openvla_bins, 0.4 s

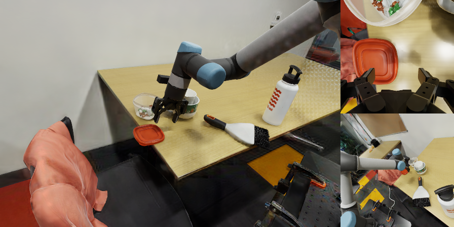R -19 26 827, -30 84 45, 84 1 54, 76. Camera 530, 13 -83 -54

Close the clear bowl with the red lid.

123 142 136 128 128 128 83
